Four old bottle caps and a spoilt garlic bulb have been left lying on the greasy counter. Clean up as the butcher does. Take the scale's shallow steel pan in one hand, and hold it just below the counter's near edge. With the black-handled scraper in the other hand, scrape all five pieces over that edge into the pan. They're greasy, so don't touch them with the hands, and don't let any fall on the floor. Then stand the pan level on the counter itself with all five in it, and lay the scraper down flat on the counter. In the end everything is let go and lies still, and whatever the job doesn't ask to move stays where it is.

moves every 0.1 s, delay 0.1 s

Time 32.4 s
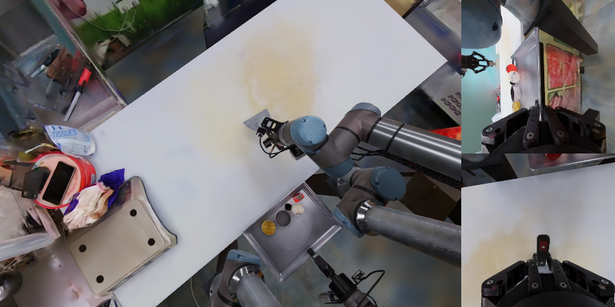C581 R543700301488596526413503451026 L576713187450560563538580454007

R517544548528508516490 L418498560
R515540538523507513490 L413500556
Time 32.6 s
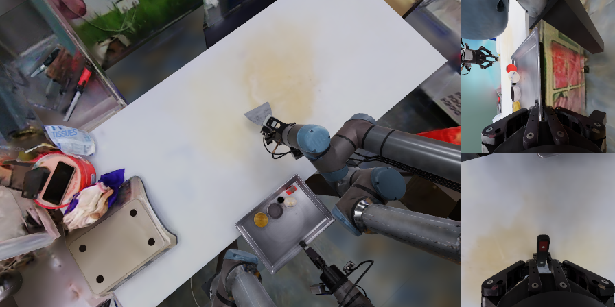C581 R545705308482591538411502454026 L567712195450559563537580454007

R512538530518505510490 L411501554
R509536519513504507490 L413502554
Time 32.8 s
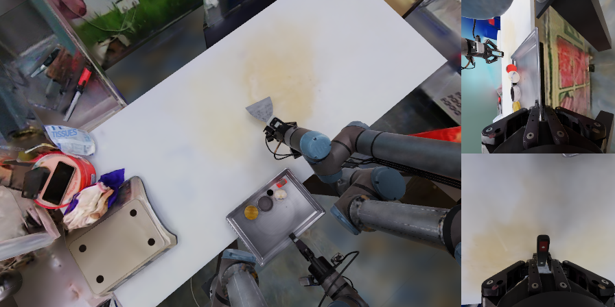C581 R546710312478585547410501457026 L556712202450559563537580454007

R507536512508502504490 L416502556
R505533506505501502490 L424502559501500501493
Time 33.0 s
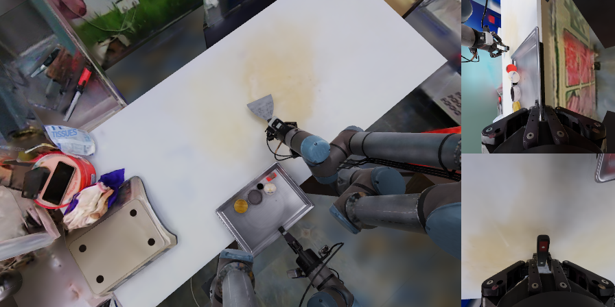C581 R547715315477582552409501458026 L546712208450559563537580454007

R503530502 L431502561
R502522501 L441503558
